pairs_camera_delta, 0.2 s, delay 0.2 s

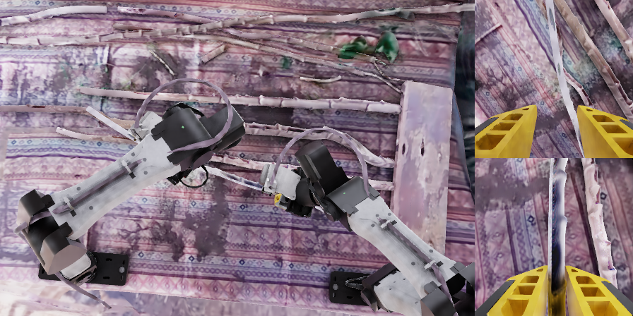R 97 78 974, -50 8 86, 27 -93 25, 15. L -125 -1 884, -27 5 96, 60 -77 21, 40. Camera 1045, 0 -22 -98

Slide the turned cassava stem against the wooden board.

R: position x=+6 y=+5 z=+42 rotation rx=+1.2 ry=-1.9 rz=-10.6 grip=-15 | L: position x=-22 y=-6 z=-5 rotation rx=+1.1 ry=+1.0 rz=+0.8
